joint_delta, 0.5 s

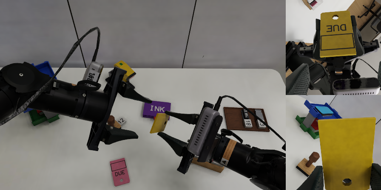R joints 33 83 -20 -29 -55 -26, 258 -42 218, 56 82 -14, 69 -36 62, 45. L joints -23 81 -60 -60 57 -40, 241 26 283, 5 -84 -53, 67 -37 65, 70. Camera -2 20 688, 59 -1 -80, -2 -100 0

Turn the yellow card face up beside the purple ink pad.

R505475504494486491495 L500500500500500500501
